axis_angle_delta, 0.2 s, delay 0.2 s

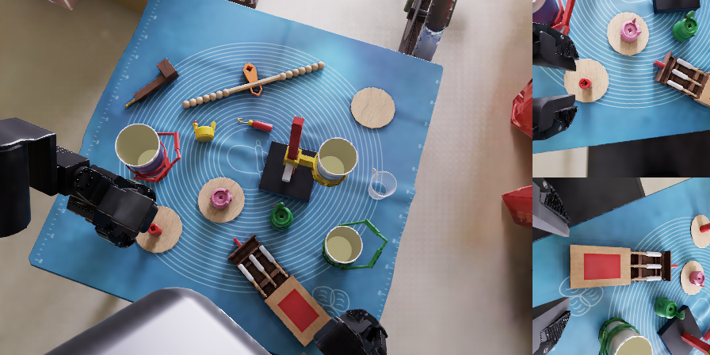R 179 -89 44, 19 46 -86, 93 -38 0, 82. L 215 285 88, 1 -25 -97, -100 0 -1, 35. Camera 165 10 941, 25 12 -96, 43 -90 0

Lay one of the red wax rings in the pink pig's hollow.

right position: 0.0 0.0 0.0; rotation: 0.94 -0.30 0.18 0.1
left position: -0.2 -1.1 -3.4; rotation: -0.83 0.44 -0.33 0.4; gripper: 3.6
